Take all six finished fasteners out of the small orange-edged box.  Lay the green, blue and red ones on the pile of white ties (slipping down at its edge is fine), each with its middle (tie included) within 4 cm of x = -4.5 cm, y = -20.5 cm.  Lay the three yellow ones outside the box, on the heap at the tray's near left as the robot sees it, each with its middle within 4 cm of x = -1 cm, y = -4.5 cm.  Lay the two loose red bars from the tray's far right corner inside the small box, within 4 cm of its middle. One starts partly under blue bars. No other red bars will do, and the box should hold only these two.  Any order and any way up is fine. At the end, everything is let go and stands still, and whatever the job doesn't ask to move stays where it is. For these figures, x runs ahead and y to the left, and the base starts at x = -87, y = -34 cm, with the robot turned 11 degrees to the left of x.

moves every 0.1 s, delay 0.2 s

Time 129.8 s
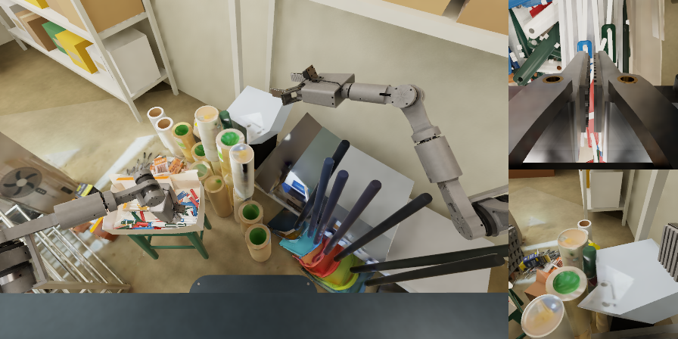C556 R519617402430537561566499575082e613618296 L428721338501600506495506400004e377620283 E500558

L452496500499495501500
L458500499
L462502500
L475505501
L486508502
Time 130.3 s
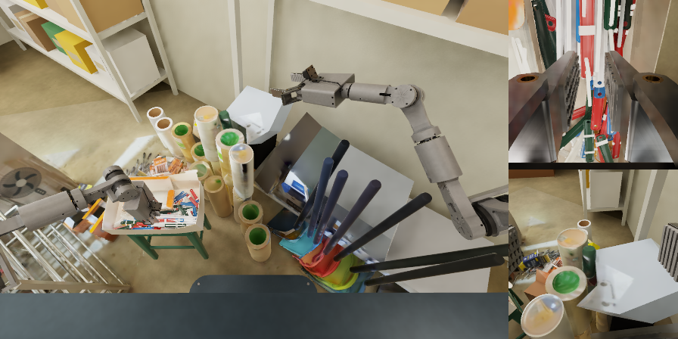C556 R519617402430537561566499575082e613618296 L407719338499600504502504400017e366617279 E500558

L494505502
L499502500
hold
hold
hold
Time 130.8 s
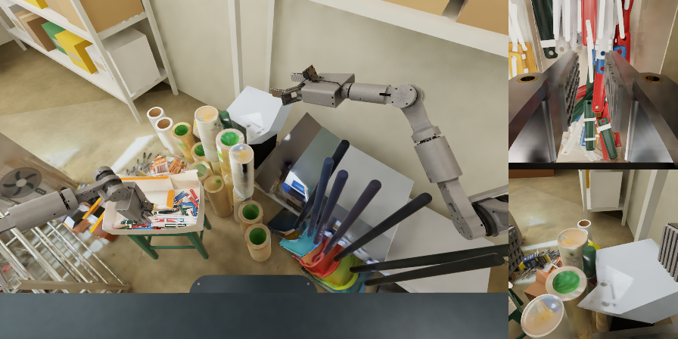C556 R519617402430537561566499575082e613618296 L401721339499600504502504400017e362616278 E500558

hold
L496507501500501499500
L492514502500503499500
L491514501
L494512501
L497509500
L500508500
L500505500
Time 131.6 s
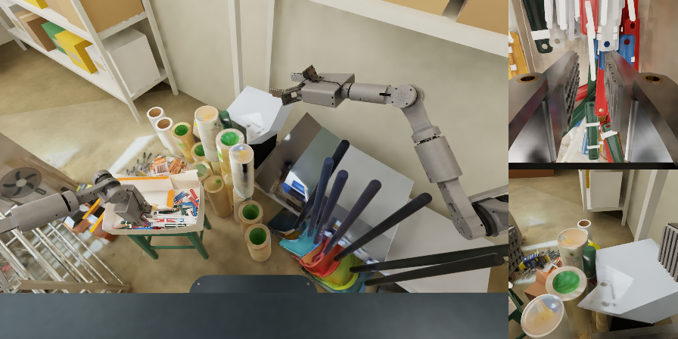C556 R519617402430537561566499575082e613618296 L397727339500600504500504400017e363617278 E500558

L500501500
L500500500500501500482
L500500500500501500482
L500501500500500500491
hold
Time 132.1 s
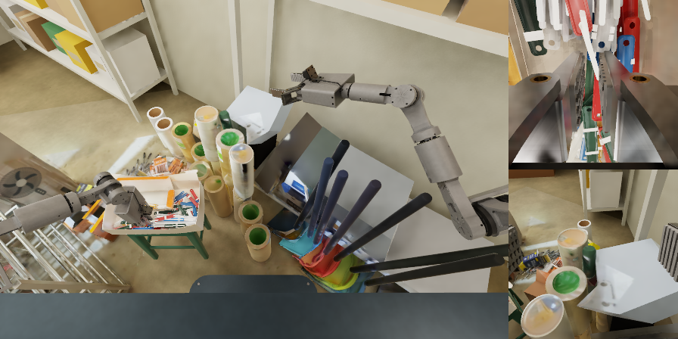C556 R519617402430537561566499575082e613618296 L398729339500600504499504400006e364617278 E500558

hold
hold
hold
hold
L501498500500500499498
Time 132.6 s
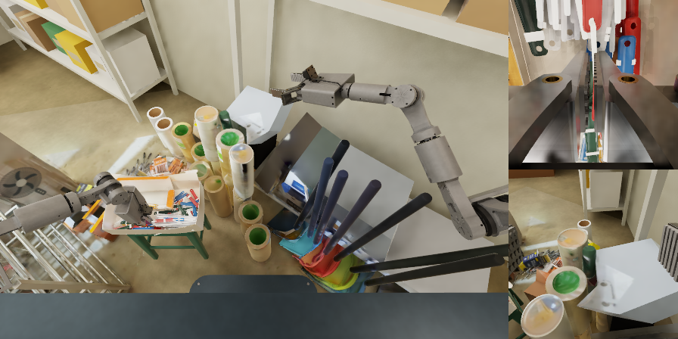C556 R519617402430537561566499575082e613618296 L398729339500600504499504400002e364617278 E500558

L501495500500500497498
L502490500500500497498
L502487500500500497498
L501493500
hold
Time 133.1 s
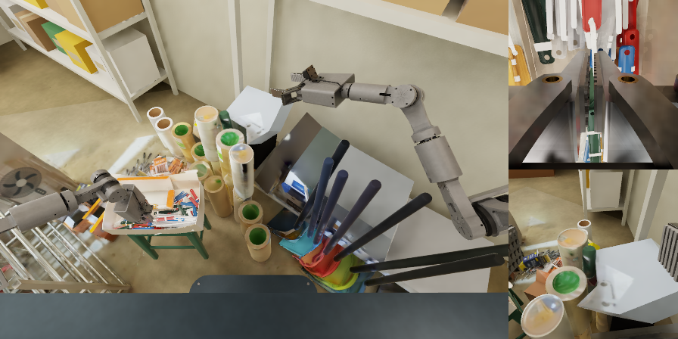C556 R519617402430537561566499575082e613618296 L400726340504600504499504400002e362616278 E500558

hold
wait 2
L507500499
L514499499500500502498
L516500499
L518500500500500502498
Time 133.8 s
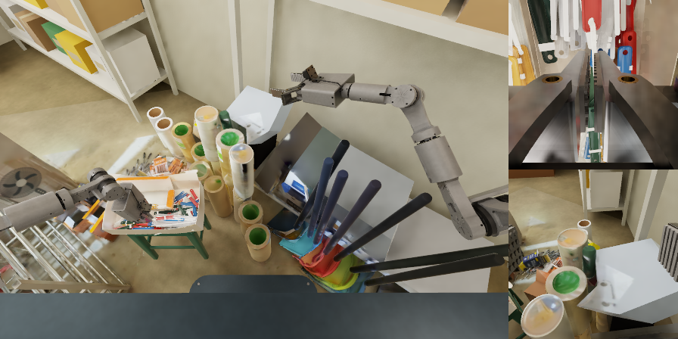C556 R519617402430537561566499575082e613618296 L400725339504600504499504400002e362616277 E500558

L514502500500500503498
L512504500500500504498
L508505500500500504498
L505506500500500503498
L502504500500500502516
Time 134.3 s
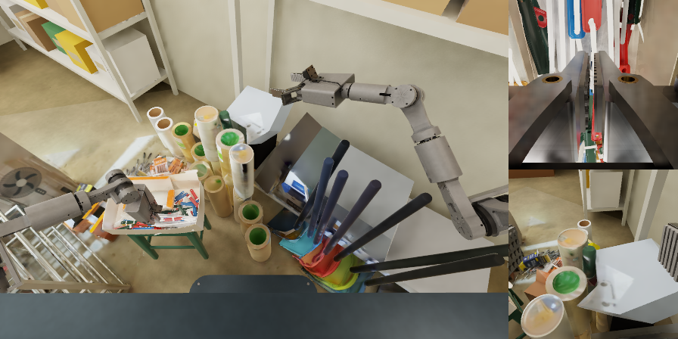C556 R519617402430537561566499575082e613618296 L408725339499600504499504400003e368618279 E500558

L501501500500500501515
L500500500500500500514
hold
hold
hold
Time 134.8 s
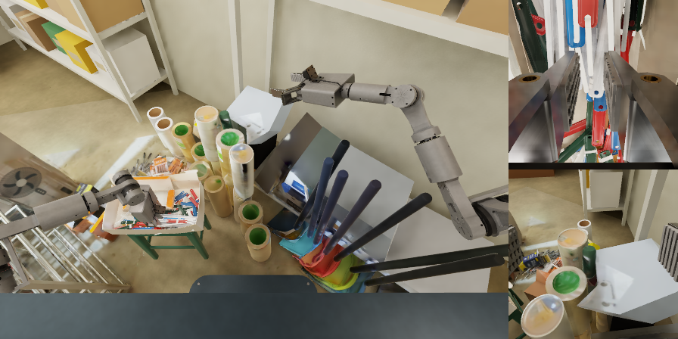C556 R519617402430537561566499575082e613618296 L408726339496600504499503400016e370619280 E500558

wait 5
L500486500
L500472500
L489472512504502497500
L476476524508504494500
L464488526510503495510
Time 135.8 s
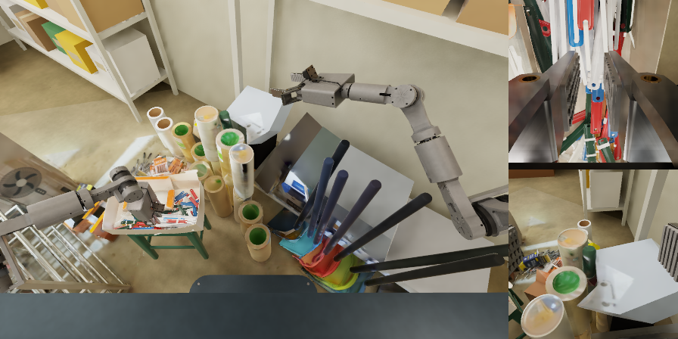C556 R519617402430537561566499575082e613618296 L409719340498600505498505400016e367618280 E500558

L458499524510500496510
L462509518508498498508
L468515515506498500500
L484515510503499500500
L496513506
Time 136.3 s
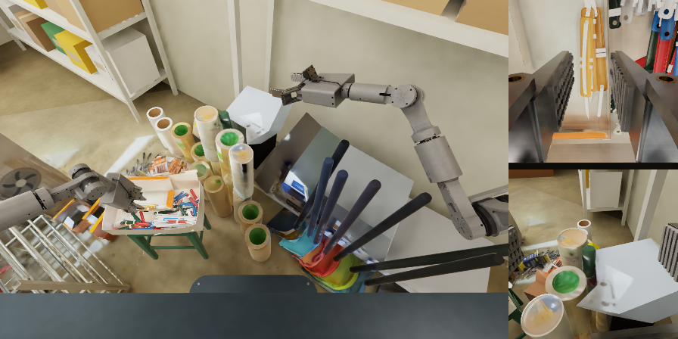C556 R519617402430537561566499575082e613618296 L391716353505598521497521402025e354613274 E500558

L501511506
L501509506
L501505503
hold
hold
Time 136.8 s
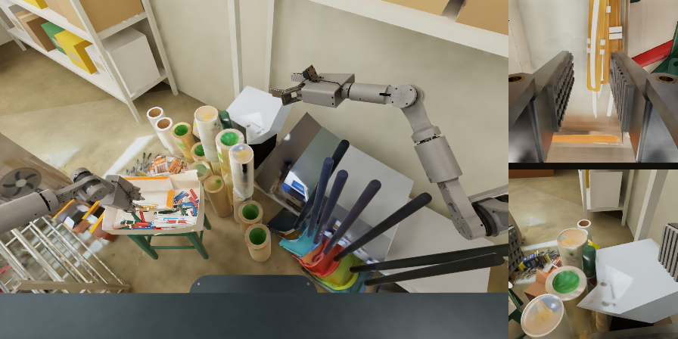C556 R519617402430537561566499575082e613618296 L388722356504597523498523403025e356614275 E500558

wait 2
L500502500
L500506501
L500508502
L501507502
L500505501
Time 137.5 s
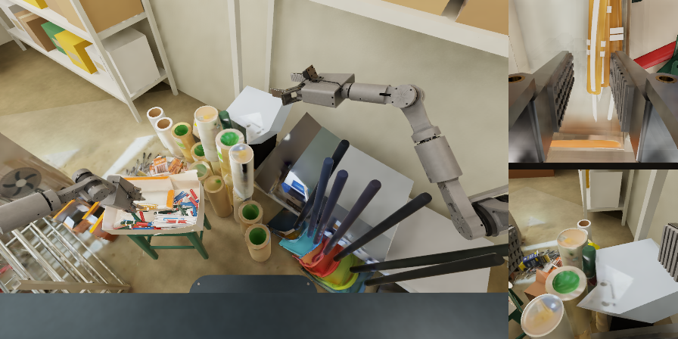C556 R519617402430537561566499575082e613618296 L388724356504597523498523403025e357614275 E500558

L500504501
L500504501
L501504501
L500504501
L501503500
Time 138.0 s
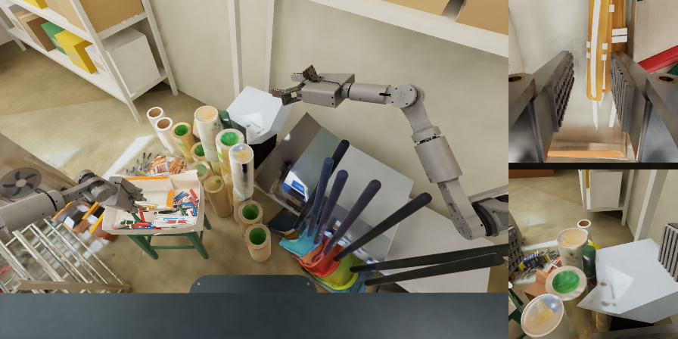C556 R519617402430537561566499575082e613618296 L388726357504597523498523403025e358615276 E500558

L500501501
L500499502
L501498503503500500500
L500499503505500500500
L500500501505500500500
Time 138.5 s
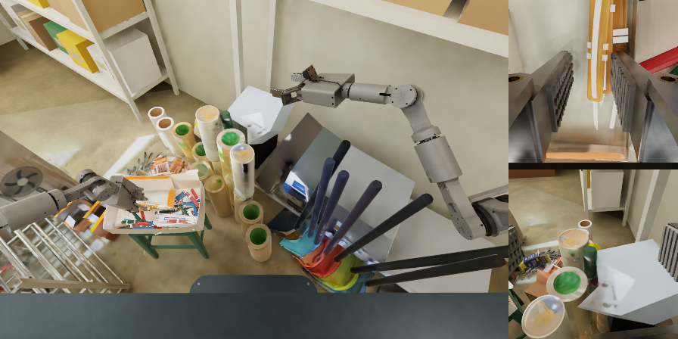C556 R519617402430537561566499575082e613618296 L389726358505597524497524403026e359615276 E500558

L499502501506499500500
L500503501506499500500
L500503500505500500500
L501500501505500500500
L500496500506500500500
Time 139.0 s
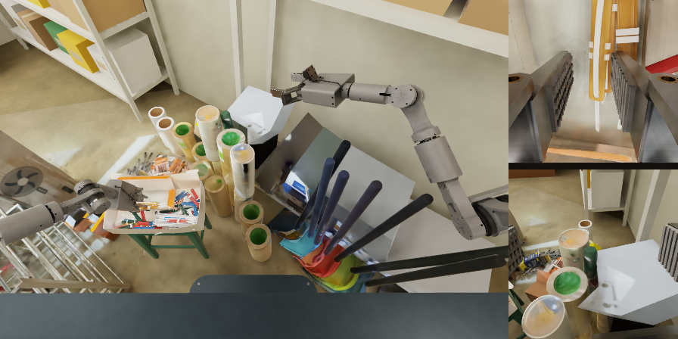C556 R519617402430537561566499575082e613618296 L389726359505594534498534406026e358616270 E500558

L500496500503500500500
L500499501
L501500504
L501501504
L501502504
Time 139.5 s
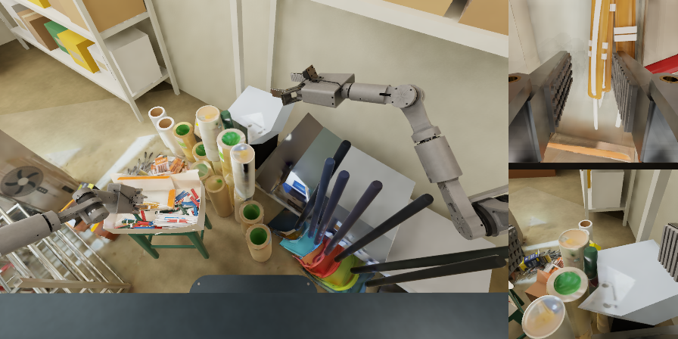C556 R519617402430537561566499575082e613618296 L389725359504592539497539408027e358617266 E500558

L501502504
L501501504
L501499503
L500499503
L500499502
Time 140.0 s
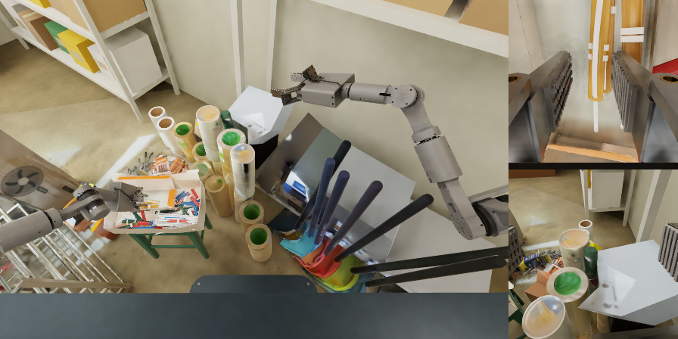C556 R519617402430537561566499575082e613618296 L389726361504592539498539408027e358617268 E500558

hold
L501500500
L500500500
L500500500
hold
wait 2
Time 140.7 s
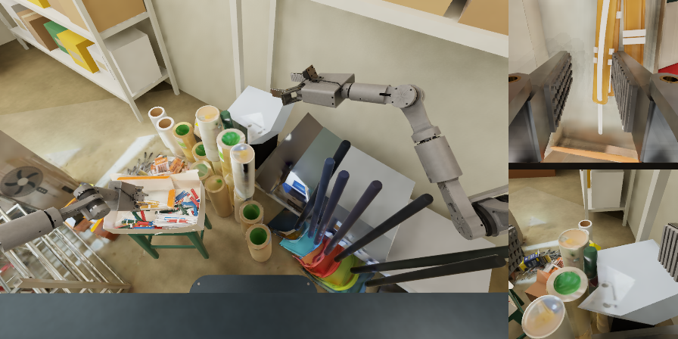C556 R519617402430537561566499575082e613618296 L390725361505592539497539408027e358617268 E500558

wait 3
L501497500
L500493500
L504492497494500500505
L506493491488500499505
L509493491485500499500
